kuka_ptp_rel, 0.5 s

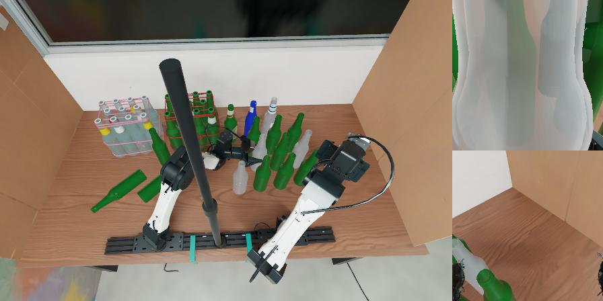R joints -45 43 73 -53 -2 0, 168 -410 405, 67 -64 -38, -69 -72 0, 91. L joints -39 131 75 43 55 11, 343 -192 132, -7 -99 -14, -100 7 -2, 63. Camera -200 -23 1008, 55 -1 -84, -4 -100 -1

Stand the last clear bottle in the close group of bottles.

R: GRIP(90.8)
L: PTP_REL {A1 0.06, A2 0.12, A3 -0.04, A4 -0.29, A5 -0.15, A6 0.40}
L: GRIP(22.6)
